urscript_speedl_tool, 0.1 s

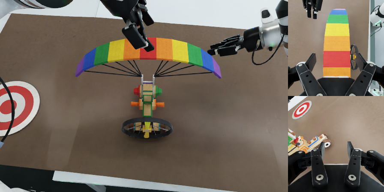R 243 639 552, -82 55 16, 44 42 80, 48. L 15 433 419, 50 87 -1, -2 -1 -100, 88. Camera 859, -1 87 49, 100 1 0

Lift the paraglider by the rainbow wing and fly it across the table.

speedl(in_tool([0.000, 0.000, 0.000, 0.00, 0.00, 0.00]), a=5) # right
rq_move(116) # right
speedl(in_tool([-0.020, -0.001, 0.031, 0.00, 0.00, 0.00]), a=5) # left
rq_move(1) # left
